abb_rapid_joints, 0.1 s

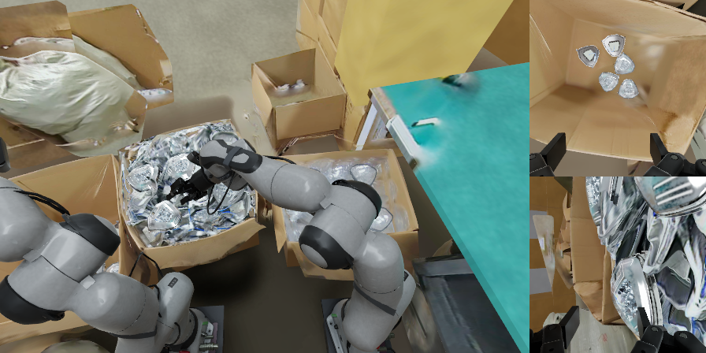R joints 42 21 3 -104 77 128 -24, 400 320 644, -26 83 -50, 15 -47 -87, 64. L joints 60 5 -10 -85 8 93 110, 350 790 823, -6 11 -99, -87 -50 -1, 88. Camera -107 -7 1551, 54 0 -84, -5 -100 -3
T_ROB_R: MoveAbsJ [42.4,21.1,2.8,-104.3,76.5,128.3,-24.2], vmax, fine, tool0;
T_ROB_R: g_MoveTo 63.9;
T_ROB_L: MoveAbsJ [60.4,4.7,-9.8,-84.8,7.7,92.9,109.6], vmax, fine, tool0;
T_ROB_L: g_MoveTo 88.4;

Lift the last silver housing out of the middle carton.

T_ROB_R: MoveAbsJ [42.9,24.1,3.3,-104.2,78.9,129.9,-27.7], vmax, fine, tool0;
T_ROB_R: g_MoveTo 64.1;
T_ROB_L: g_MoveTo 88.0;
